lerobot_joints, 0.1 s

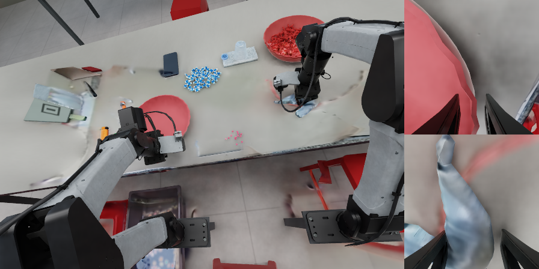R joints 2 128 97 -60 0 -78, 421 -228 13, 0 0 -100, 98 -19 0, 58. L joints 10 79 40 -32 1 93, 271 284 38, 31 4 -95, -94 -10 -32, 31. Camera 27 36 603, 44 16 -89, -5 -98 -20
{"right_j1.pos": 1.8, "right_j2.pos": 127.5, "right_j3.pos": 97.1, "right_j4.pos": -59.9, "right_j5.pos": 0.2, "right_j6.pos": -77.7, "right_grip.pos": 59, "left_j1.pos": 9.7, "left_j2.pos": 79.2, "left_j3.pos": 39.8, "left_j4.pos": -32.2, "left_j5.pos": 0.8, "left_j6.pos": 93.5, "left_grip.pos": 31}

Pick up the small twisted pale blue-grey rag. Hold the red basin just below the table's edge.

{"right_j1.pos": 1.7, "right_j2.pos": 128.0, "right_j3.pos": 97.2, "right_j4.pos": -59.9, "right_j5.pos": 0.2, "right_j6.pos": -77.7, "right_grip.pos": 60, "left_j1.pos": 9.7, "left_j2.pos": 79.2, "left_j3.pos": 39.7, "left_j4.pos": -32.0, "left_j5.pos": 0.8, "left_j6.pos": 93.3, "left_grip.pos": 31}
